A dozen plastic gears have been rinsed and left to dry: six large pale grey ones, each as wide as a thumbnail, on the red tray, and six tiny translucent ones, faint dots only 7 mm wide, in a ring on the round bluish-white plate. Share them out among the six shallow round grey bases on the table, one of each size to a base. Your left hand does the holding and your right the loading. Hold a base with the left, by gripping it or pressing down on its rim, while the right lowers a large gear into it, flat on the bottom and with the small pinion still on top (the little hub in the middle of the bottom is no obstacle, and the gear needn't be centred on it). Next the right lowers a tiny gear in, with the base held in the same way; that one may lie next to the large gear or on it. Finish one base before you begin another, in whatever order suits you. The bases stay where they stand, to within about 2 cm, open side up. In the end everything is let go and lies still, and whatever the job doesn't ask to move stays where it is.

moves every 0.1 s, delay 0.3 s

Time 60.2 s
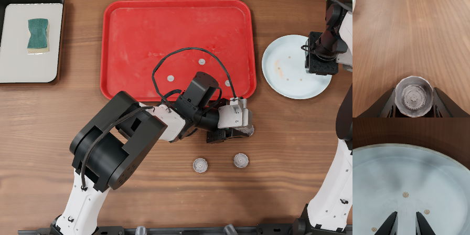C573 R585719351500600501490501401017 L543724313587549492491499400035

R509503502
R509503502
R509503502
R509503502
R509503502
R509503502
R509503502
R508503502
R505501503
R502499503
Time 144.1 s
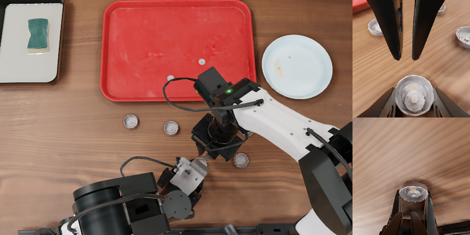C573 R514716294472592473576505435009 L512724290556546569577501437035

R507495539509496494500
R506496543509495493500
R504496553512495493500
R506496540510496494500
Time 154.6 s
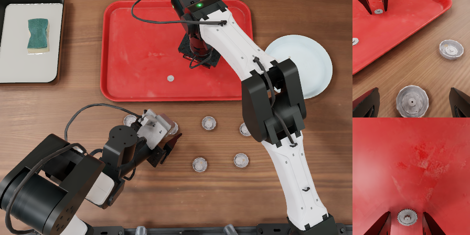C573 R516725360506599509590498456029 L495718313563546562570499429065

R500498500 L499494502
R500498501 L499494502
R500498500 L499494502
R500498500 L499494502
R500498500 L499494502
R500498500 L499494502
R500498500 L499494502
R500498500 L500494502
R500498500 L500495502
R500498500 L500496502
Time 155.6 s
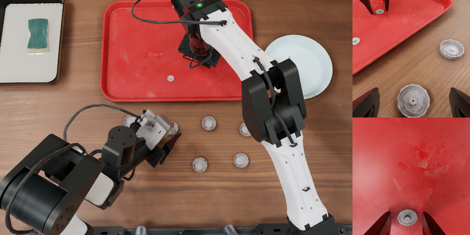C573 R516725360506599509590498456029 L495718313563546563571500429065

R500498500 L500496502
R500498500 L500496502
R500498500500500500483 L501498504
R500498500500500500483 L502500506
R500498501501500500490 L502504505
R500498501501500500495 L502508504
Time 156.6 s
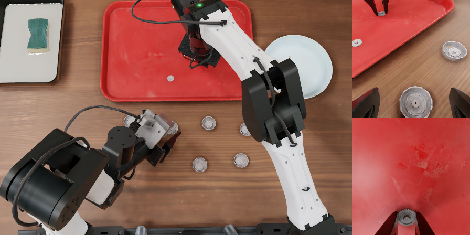C573 R516725360507599509590498456017 L494718314563544564571500430065

R496465508507500504500 L501506503
R495457497505502505500 L502505503
R494457487502503506500 L502504503
R494466486501503506500 L502504503
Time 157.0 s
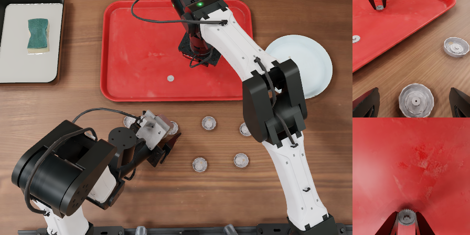C573 R516722361506599511590500456017 L494720314563544564571500430065

R488477474496505508500 L502503503
R484489462491507510500 L502503503
R481495455488508511500 L502503503
R477496452487509513500 L502502503
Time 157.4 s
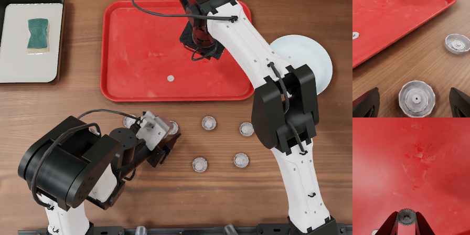C573 R516711360503599516589505455017 L494721314563544564571500430065

R473496450486509513500 L502501503
R473496453487509513500 L503500503
R473499453486510513500 L502500503
R473501451486510513500 L502500503
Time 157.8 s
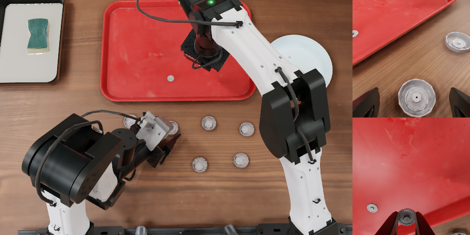C573 R514709348496600505584507447017 L494722314563544564571500430065

R473501453487509512500 L503500503
R471504453486509511500 L502500503
R472506456487508510500 L502500503
R473508459488508509500 L502500503
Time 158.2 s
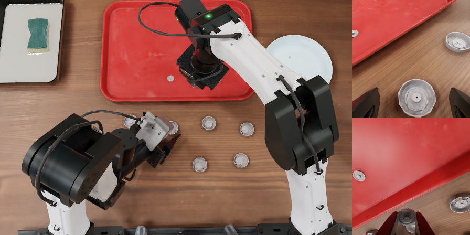C573 R509709335486599494578507438017 L494722314563544564571500430065

R478506466490506508500 L502501503
R481506472492505506500 L502500503
R483506477493503504500 L502501503
R484507479494502503500 L502500503
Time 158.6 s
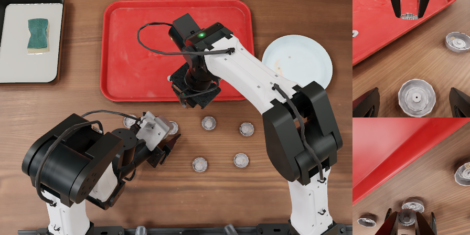C573 R504713324478596485573506432017 L494722314563544564571500430065

R484507481494502503500 L502500503
R487508482495501502500 L502500503
R488509484495501502500 L502500503
R489510484495500501500 L503500503
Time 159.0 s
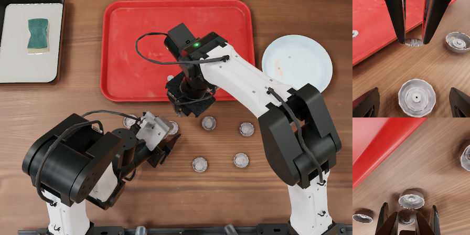C573 R500715320475595481570504429017 L494722314563544564571500430065

R490511485495500501500 L502500503
R490513484495500500500 L502500503
R491513485495500500500 L502500503
R493512486495500500500 L502500503500501500466
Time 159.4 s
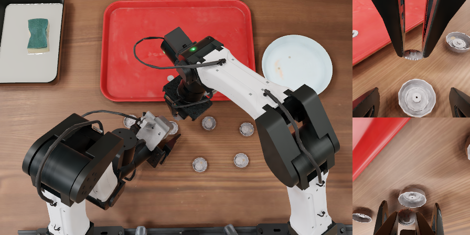C573 R499716318474595481570504428017 L494722314563544564571500430065

R494511487495500500500 L503499503500501500466
R495511487495500500500 L503499503501501500483
R495511487495500500500 L503498503
R495511487495499500500 L503498502
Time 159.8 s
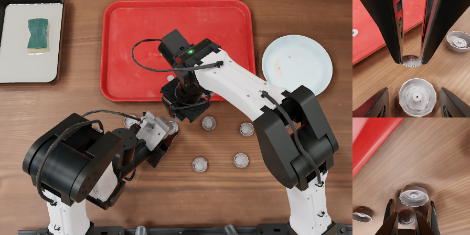C573 R497716318474595481569505428017 L494723314563545564571500430041

R495510488495499500500 L503498502
R494510488495499500500 L503498502501501500507
R494510488495499500500 L503498502
R494510488495499500500 L503498503
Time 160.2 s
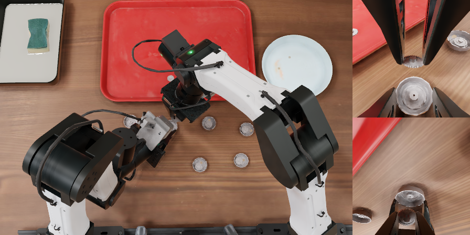C573 R498716317474595481569504428017 L494723314563545564571500430034

R494510488495499500500 L503498503
R494510488495499500500 L503498502
R496510489495500500500 L503498502
R498508493496500500500 L503498502
R500504496 L503498502
R500503498 L503498502
R500503498 L503498502
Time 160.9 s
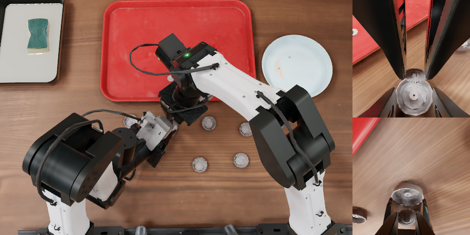C573 R496718315474594478570502428017 L494723314563545564571500430034

R500503499 L503498502
R501503499 L502498502
R501503499 L502498501
R500502499 L502498500
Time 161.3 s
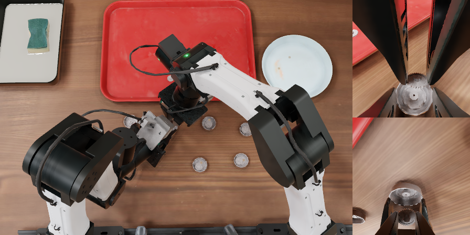C573 R496718315474594477570502428017 L494723315563545564571501430034

R501502499 L501498500
R501502499 L501498500
R501502499 L501498500
R500502499 L501498500
R500502499 L501498500
R501502499 L501498500
R500502499 L501498500
R500502499 L501498500
R501502499 L501498501
R501502499 L501498501
R501502499 L501498501
R501502499 L501498501
R500502499 L501498501
R501502499
R501502499
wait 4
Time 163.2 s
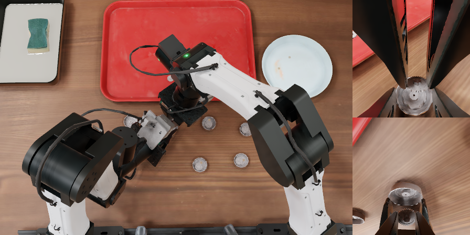C573 R496718315474594477570502428017 L495722315563545563571501429034

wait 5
R499500503501500500500
R498500505502500500500
R498501506
R498501507503500500500
R498501507503500500500
R499501508504500499500
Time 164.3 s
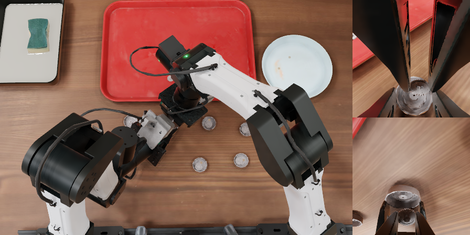C573 R496719314474594476570501428017 L495722315563544564571501429034

R499503506502500499500
R499504505
R498504504
R498503504501500500500
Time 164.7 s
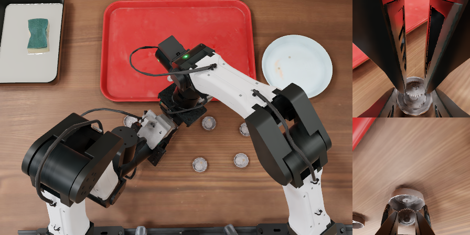C573 R496720315474594477570502428017 L495722315563544564571501429034

R498503504
R498504504
R498503504
R499503503501500499500
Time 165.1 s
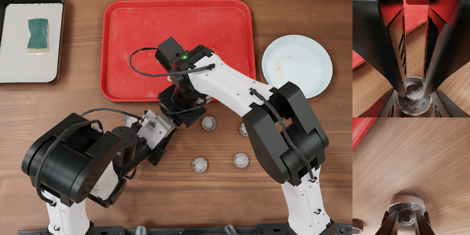C573 R496722315474594476570501428017 L495722315563544564571501429034

R500504502
R501505501500500498500
R501506502
R502507502500500498500
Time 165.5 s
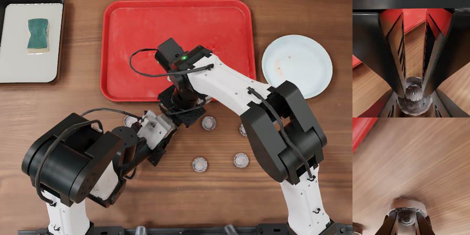C573 R495723315474593476570501428017 L495722315563545563571501429034

R502507501
R503508502500500497500
R504509501499500496500
R500500500500500500500
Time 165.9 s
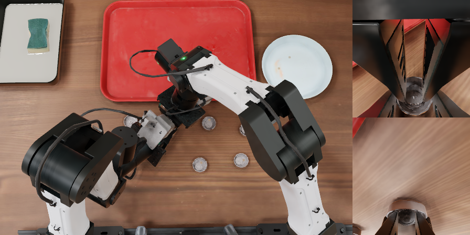C573 R495724314473593474570500428017 L495723315563545563571501429034

R500500500
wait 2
R502501500500500499514
R502501500
R502501500
R502501500500500499496
R502501500
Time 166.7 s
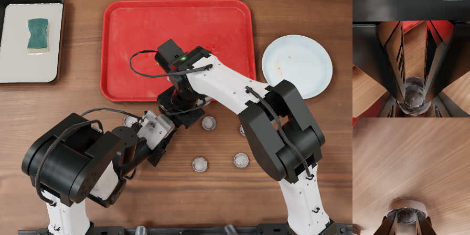C573 R495724314473593473570500428019 L495723315563545563571500429035

R502501500
R502501500
R502501500
R502501500
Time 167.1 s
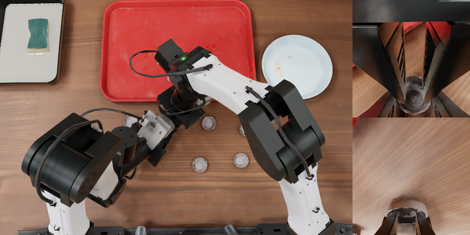C573 R495724314473593474570500428018 L495723315563545563571501429034

R502501500
hold
R501490504504500500500
R501480507507500501500
R509470514508500502500
R517461519508500503500
R526461524508500503500 L499505498
R533462531510499503500 L498506498
R532464534511499503500 L497505499
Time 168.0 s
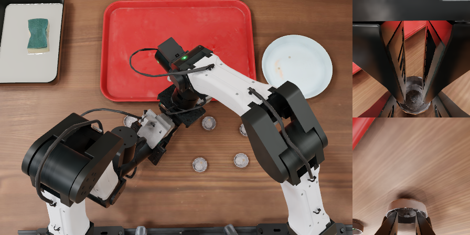C573 R496722315473593475570501428017 L495721315564543564570501429034

R533468534512498501500 L498504499
R533470535512497501500 L498504499
R533471536513497500500 L498504499
R534473537514497499500 L498504499
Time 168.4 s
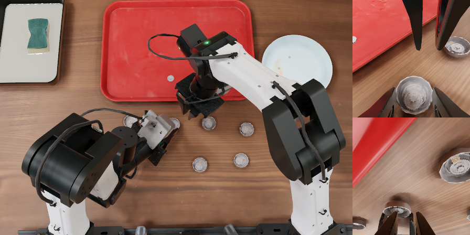C573 R507717320474594476568500427017 L495721315564543563570501429034

R536474537514497498500 L498504499
R536475536513497498500 L498504499
R538476537513497497500 L499503499
R539479536513497496500 L499502499
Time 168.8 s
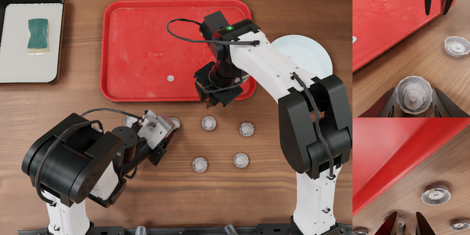C573 R518715327477595480568501427017 L495721315564543563570501429034

R538481534512497496500 L499502499
R540484533511498495500
R541485534510498494500
R541488532509498494500
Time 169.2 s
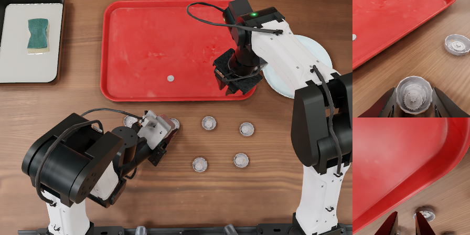C573 R530713335480597486568503427017 L495722315564544563570501429034

R542491532508498494500
R543493531508498493500
R542493530508497493500
R543493530508497493500
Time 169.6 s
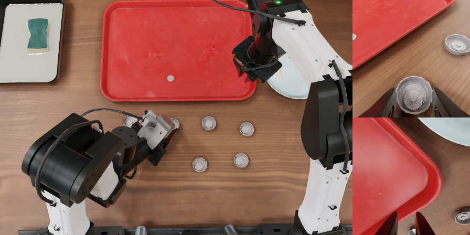C573 R542711342485599492568505427017 L495722315564544563570501429034

R544493531507498493500
R543494530507498493500
R543498529506498493500
R540499527506498493500
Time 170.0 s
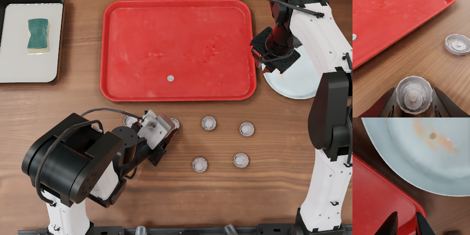C573 R554712350490599497568504427017 L495722315564544563570501429034

R537500526505498493500
R529497521505498494500
R523499518505498495500
R519500516504498496500
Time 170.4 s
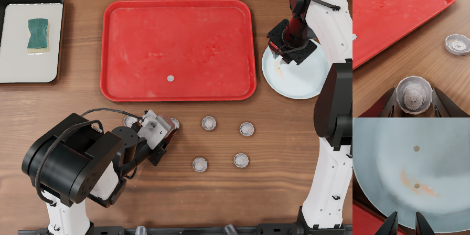C573 R564714355495600499568503427017 L495722315564544563570501429034

R518501516504499497500
R517500516504499497500
R514498514504499498500
R512497514504499498500
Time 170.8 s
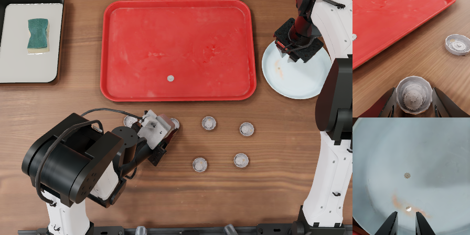C573 R571718358499600498569500428017 L495722315564544563570501429034

R510498513504500498500
R510499513504500498500
R510500512504500498500
R509497512504500498500
